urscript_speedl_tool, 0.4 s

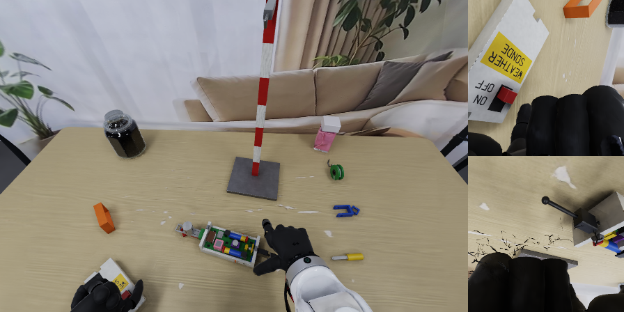R 94 562 189, -49 86 13, -27 -1 -96, 86, tips -28 -85 212, -11 -205 208, -4 -128 129, 4 -129 100, 23 -132 101. L -291 558 91, -39 87 30, 62 1 78, 88, tips -58 98 197, -41 218 196, -21 139 96, -6 135 87, 10 128 81. Camera 621, -1 74 68, 100 1 0

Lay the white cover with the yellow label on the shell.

speedl(in_tool([0.000, 0.000, 0.000, 0.00, 0.00, 0.00]), a=5) # right
rq_move(22) # right
set_thumb([0.000, 0.000, 0.000]) # right
set_index([0.000, 0.000, 0.000]) # right
set_middle([0.000, 0.000, 0.000]) # right
set_ring([0.000, 0.000, 0.000]) # right
set_little([0.000, 0.000, 0.000]) # right
speedl(in_tool([-0.006, 0.016, 0.039, -0.01, 0.02, -0.01]), a=5) # left
rq_move(49) # left
set_thumb([0.011, 0.010, 0.004]) # left
set_index([0.013, -0.012, 0.002]) # left
set_middle([0.000, 0.000, 0.000]) # left
set_ring([0.000, 0.000, 0.000]) # left
set_little([0.000, 0.000, 0.000]) # left
